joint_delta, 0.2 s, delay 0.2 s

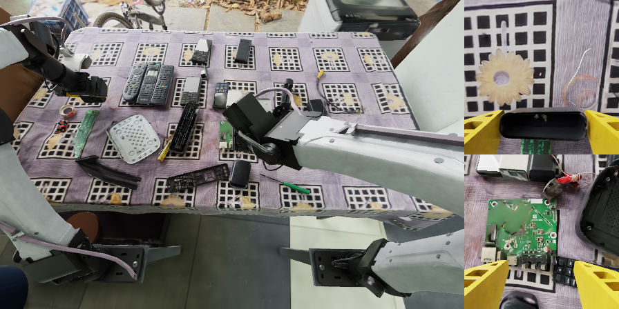R joints 46 100 62 -25 23 39, 322 -63 79, 57 3 -82, 4 -100 -2, 63. L joints 19 132 109 -50 4 17, 493 470 52, 31 4 -95, 3 -100 -3, 74. Camera 54 -5 542, 42 0 -91, 2 -100 0

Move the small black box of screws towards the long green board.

R510532490529519508499 L508519493519516507459
